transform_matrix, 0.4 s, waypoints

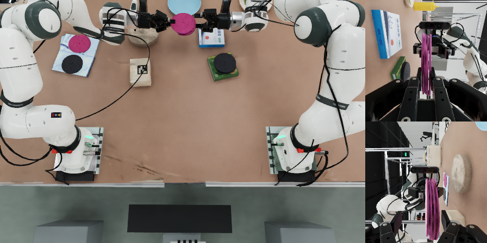R 584 -51 178, 2 100 1, 0 1 -100, 69. L 582 61 166, -4 -100 -8, 2 -8 100, 17. Camera -230 13 1121, 29 0 -96, 0 -100 0
right matrix: 1.000 0.001 0.017 0.584 -0.017 0.008 1.000 -0.051 0.001 -1.000 0.008 0.178; gripper: 0.069
left matrix: 0.999 0.017 -0.038 0.582 -0.036 -0.084 -0.996 0.061 -0.020 0.996 -0.083 0.166; gripper: 0.017

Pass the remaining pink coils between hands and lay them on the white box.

right matrix: 1.000 0.000 0.017 0.584 -0.017 0.007 1.000 -0.051 0.000 -1.000 0.007 0.177; gripper: 0.070
left matrix: 1.000 0.004 -0.006 0.586 -0.006 -0.061 -0.998 0.054 -0.004 0.998 -0.060 0.175; gripper: 0.000
